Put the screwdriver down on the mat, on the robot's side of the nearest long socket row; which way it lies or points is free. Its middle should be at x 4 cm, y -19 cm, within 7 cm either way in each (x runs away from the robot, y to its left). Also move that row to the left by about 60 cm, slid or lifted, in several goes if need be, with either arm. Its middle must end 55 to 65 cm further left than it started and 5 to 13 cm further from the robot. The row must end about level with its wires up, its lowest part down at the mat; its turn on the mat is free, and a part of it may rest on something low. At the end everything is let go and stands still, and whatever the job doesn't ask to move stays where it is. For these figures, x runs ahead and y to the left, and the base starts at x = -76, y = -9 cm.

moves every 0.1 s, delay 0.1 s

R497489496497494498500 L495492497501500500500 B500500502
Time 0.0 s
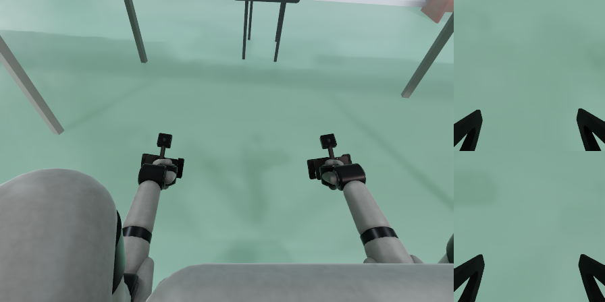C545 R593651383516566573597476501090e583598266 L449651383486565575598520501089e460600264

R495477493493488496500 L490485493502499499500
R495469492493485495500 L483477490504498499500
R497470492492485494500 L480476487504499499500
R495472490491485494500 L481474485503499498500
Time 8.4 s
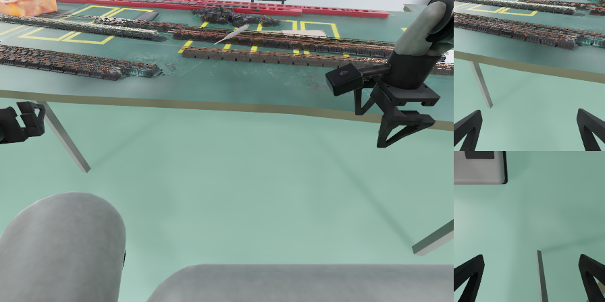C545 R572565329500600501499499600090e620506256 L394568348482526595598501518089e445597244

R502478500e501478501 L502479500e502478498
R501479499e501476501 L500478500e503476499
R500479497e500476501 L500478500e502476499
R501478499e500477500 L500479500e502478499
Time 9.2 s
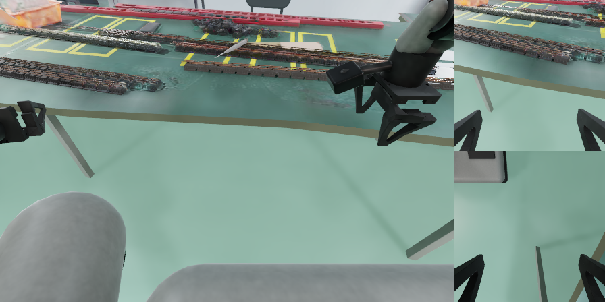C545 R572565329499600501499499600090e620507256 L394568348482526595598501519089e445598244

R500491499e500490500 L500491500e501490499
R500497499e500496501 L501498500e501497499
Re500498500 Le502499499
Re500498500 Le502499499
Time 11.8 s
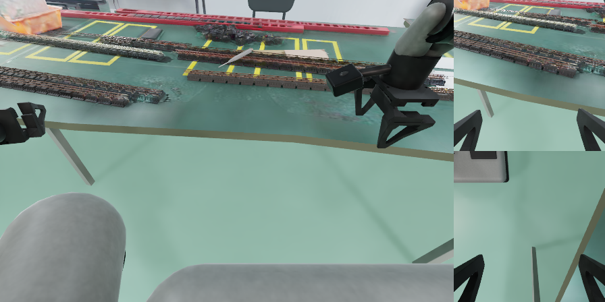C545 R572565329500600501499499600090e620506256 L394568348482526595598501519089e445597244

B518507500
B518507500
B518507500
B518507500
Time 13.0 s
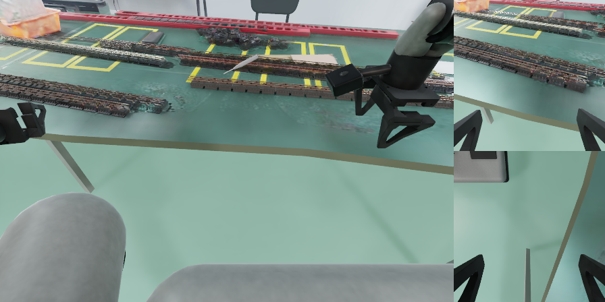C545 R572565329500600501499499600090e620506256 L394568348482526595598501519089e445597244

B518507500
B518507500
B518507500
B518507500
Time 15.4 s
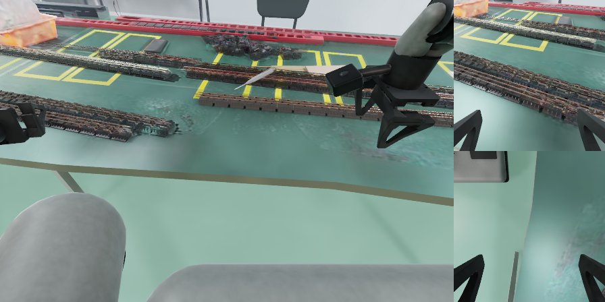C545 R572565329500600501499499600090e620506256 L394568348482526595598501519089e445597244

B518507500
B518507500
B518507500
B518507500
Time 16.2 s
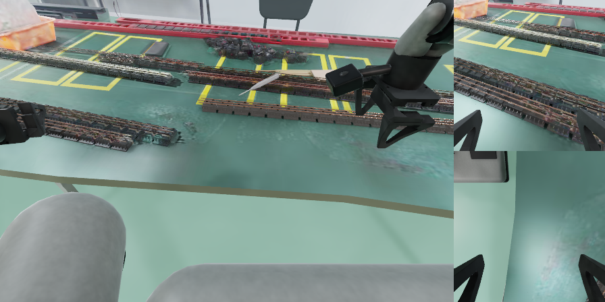C545 R572565329500600501499499600090e620506256 L394568348482526595598501519089e445597244

B518507500
B518507500
B518507500
B518507500
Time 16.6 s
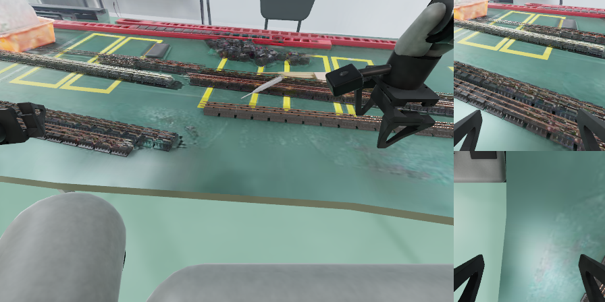C545 R572565329500600501499499600090e620506256 L394568348482526595598501519089e445597244

B518507500
B518508500
B518507500
B518507500
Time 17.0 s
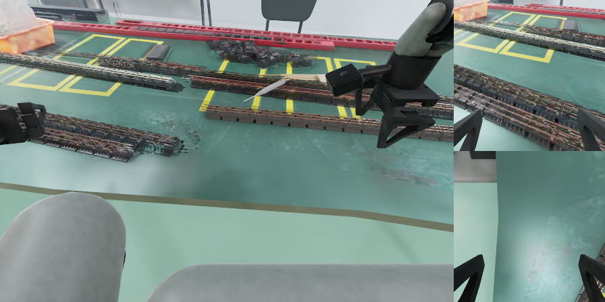C545 R572565329500600501499499600090e621506256 L394568348482526595598501519089e445597244

B518507500
B518507500
B518507500
B518507500
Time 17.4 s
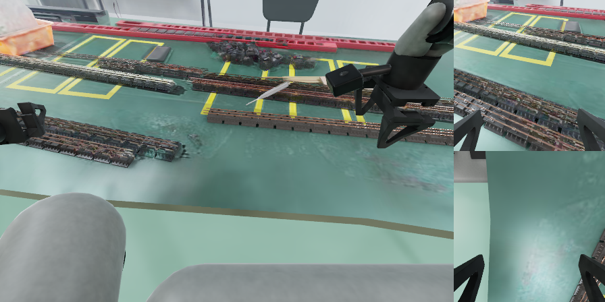C545 R572565329500600501499499600090e620506256 L394568348482526595598501519089e445597244

B518507500
B518507500
B518507500
B518507500
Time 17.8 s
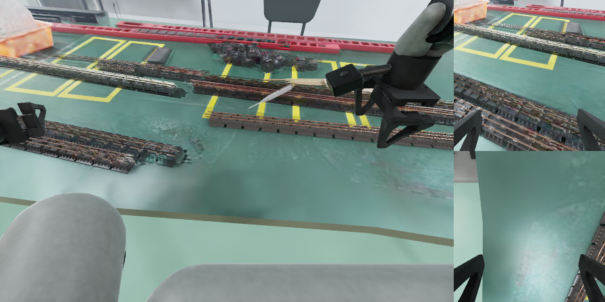C545 R572565329500600501499499600090e620506256 L394568348482526595598501519089e445597244

B518507500
B518507500
B519507500
B519507500
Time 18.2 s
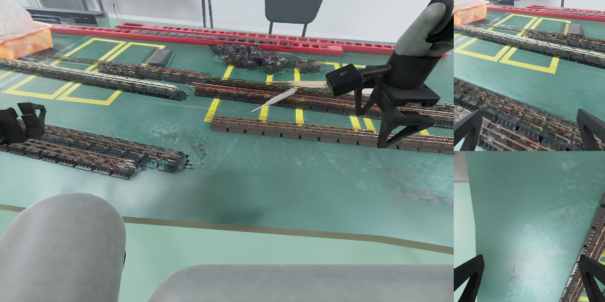C545 R572565329500600501499499600090e620506256 L394568348482526595598501519089e445597244

B519507500
B518507500
B518507500
B518507500
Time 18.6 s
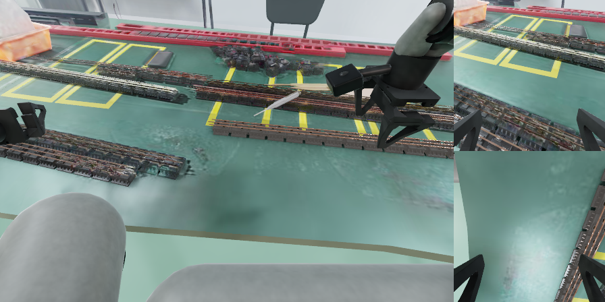C545 R572565329500600501499499600090e620506256 L394568348482526595598501519089e445597244

B518507500
B518507500
B518507500
B518507500
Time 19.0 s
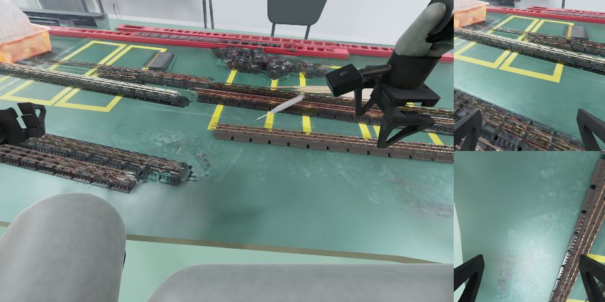C545 R572565329500600501499499600090e620506256 L394568348482526595598501519089e445597244

B518507500
B518508500
B518508500
B518507500
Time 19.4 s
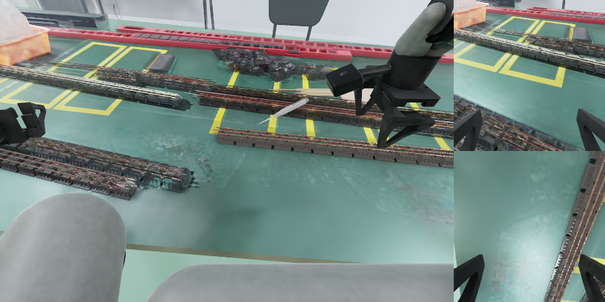C545 R572565329500600501499499600090e621506256 L394568348482526595598501519089e445597244

B518507500
B518507500
B518507500
B518507500
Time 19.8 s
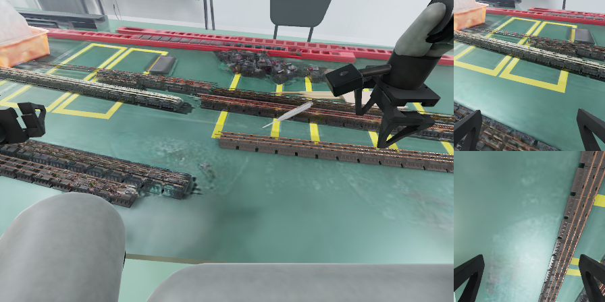C545 R572565329500600501499499600090e620506256 L394568348482526595598501519089e445597244

B518507500
B518507500
B518507500
B518507500
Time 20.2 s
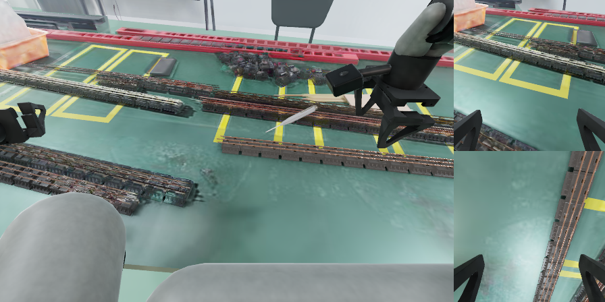C545 R572565329500600501499499600090e620506256 L394568348482526595598501519089e445597244

B518507500
B518507500
B514505500
B509504500
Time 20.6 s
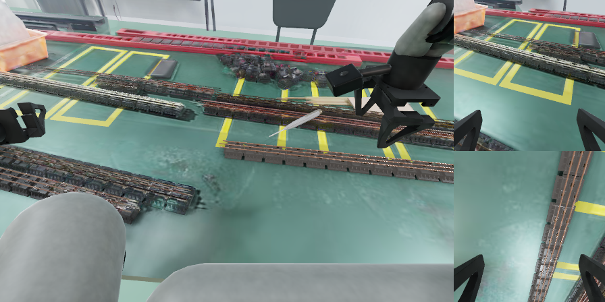C545 R572565329500600501499499600090e621506255 L394568348482526595598501519089e445597243

B505502500
hold
hold
hold
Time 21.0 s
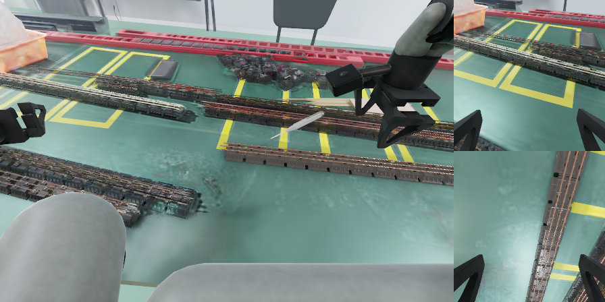C545 R572565329500600501499499600090e620507257 L394568348482526595598501519089e445597244

hold
R493500511500498497460
R486502522500496494460
R474507531500493492470
R471508536501492490490e474506550
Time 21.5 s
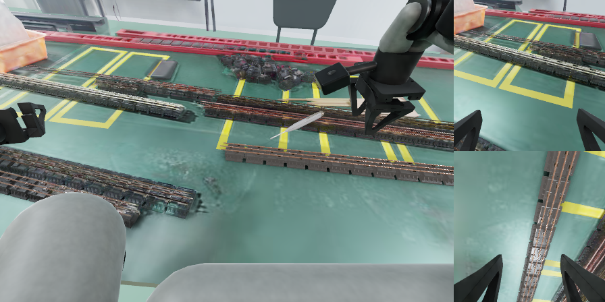C545 R568567336508600502495499600044e617510267 L394568348482526595598501519089e445597244

R467506541501490489500e465498549
R467500545503490488500
R467501541503490489500
R470508534502491490500
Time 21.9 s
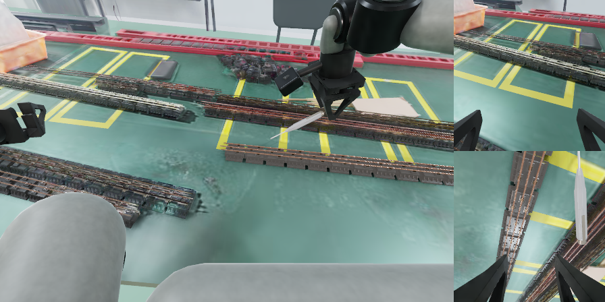C545 R556572355525597506482498598044e603512286 L394568348482526595598501519089e445597244

R476511528501492491500
R479510524501493492500e467495521
R485510518500495494500e472492514
R487508516502495495500
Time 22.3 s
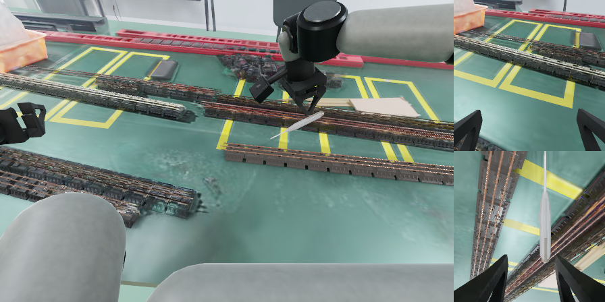C545 R550578362534594508475501597044e593513294 L394568348482526595598501519089e445597244

R491502509502497498500
R496499503
R499498502
R499498502
